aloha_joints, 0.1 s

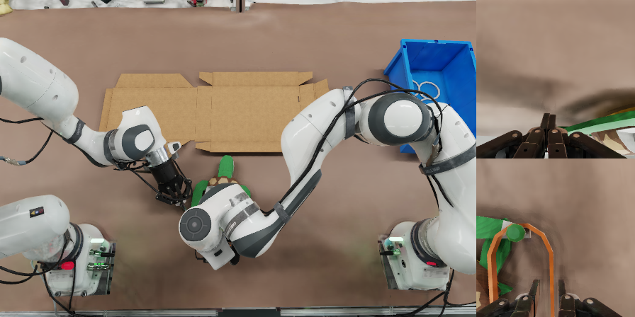R joints 31 70 72 -103 -73 109 -134, 3 97 30, 0 -5 -100, -99 15 0, 23. L joints 19 32 -56 -153 -26 146 -39, 120 201 23, -68 -36 -63, 46 -89 0, 0. Camera -96 21 1036, 36 0 -93, -1 -100 0
[0.326, 0.553, -0.971, -2.674, -0.448, 2.544, -0.684, 0.00, 0.539, 1.217, 1.251, -1.789, -1.266, 1.902, -2.334, 0.26]

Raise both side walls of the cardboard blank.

[0.344, 0.517, -0.989, -2.673, -0.447, 2.508, -0.686, 0.00, 0.522, 1.194, 1.277, -1.814, -1.264, 1.903, -2.321, 0.26]
